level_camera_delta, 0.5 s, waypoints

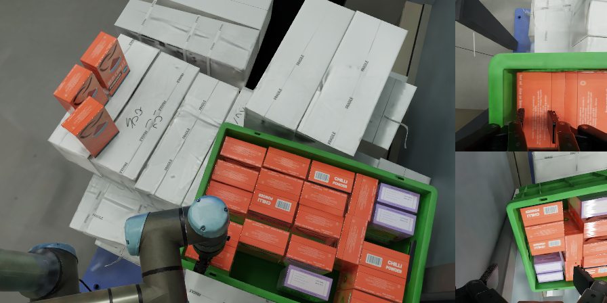R 365 841 -50, 23 88 41, -87 -1 50, 88. L -46 1059 132, -3 100 -9, 33 9 94, 31. Camera 1271, 0 93 36, 100 0 0

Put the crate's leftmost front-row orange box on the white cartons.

R500500500500500500501 L499503506500500500516
